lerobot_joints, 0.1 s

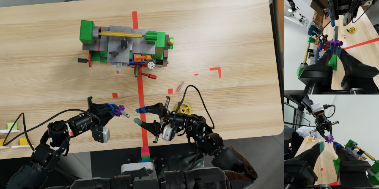R joints -3 38 -35 98 -10 22 46, 208 16 277, 25 95 20, 84 -31 44, 24. L joints 2 -72 23 116 6 -26 -25, 239 84 265, 33 -85 -41, -72 6 -70, 10. Camera 175 0 1470, 8 -1 -100, -9 -100 0
{"right_j1.pos": -2.6, "right_j2.pos": 37.8, "right_j3.pos": -34.8, "right_j4.pos": 98.5, "right_j5.pos": -9.7, "right_j6.pos": 22.0, "right_j7.pos": 46.1, "right_grip.pos": 25, "left_j1.pos": 2.3, "left_j2.pos": -72.4, "left_j3.pos": 23.1, "left_j4.pos": 115.9, "left_j5.pos": 5.9, "left_j6.pos": -26.4, "left_j7.pos": -24.6, "left_grip.pos": 10}

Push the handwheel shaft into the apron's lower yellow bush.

{"right_j1.pos": 1.2, "right_j2.pos": 35.1, "right_j3.pos": -36.7, "right_j4.pos": 97.3, "right_j5.pos": -11.8, "right_j6.pos": 22.9, "right_j7.pos": 44.7, "right_grip.pos": 27, "left_j1.pos": 2.3, "left_j2.pos": -72.4, "left_j3.pos": 23.1, "left_j4.pos": 115.9, "left_j5.pos": 5.9, "left_j6.pos": -26.4, "left_j7.pos": -24.6, "left_grip.pos": 0}
